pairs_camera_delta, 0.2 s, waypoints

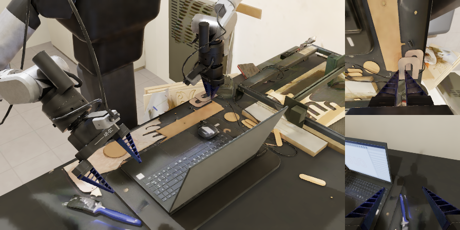R -108 134 826, 70 71 4, -50 54 -68, 103. L 142 -73 1372, 0 80 60, -62 -47 63, 18. Camera 809, 0 -80 -60

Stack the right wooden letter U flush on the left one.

L: position x=-11 y=+8 z=+15 rotation rx=+0.0 ry=-1.2 rz=-0.9 grip=-18
